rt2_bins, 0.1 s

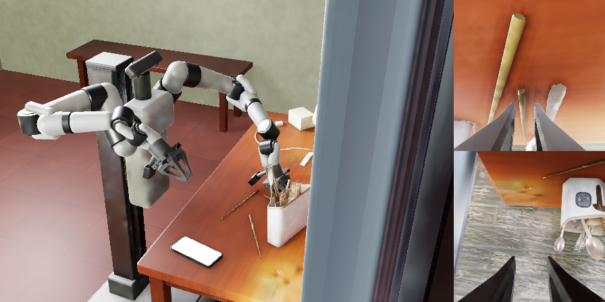R 333 -259 253, 78 -2 -63, -3 100 -7, 29. L 533 87 20, 42 -2 -91, 7 100 1, 18. Base. Camera 1040 -1511 1133, -36 79 -49, 91 42 0

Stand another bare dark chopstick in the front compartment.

0 128 128 128 128 128 128 173 128 128 128 128 128 128 200 128 128 128
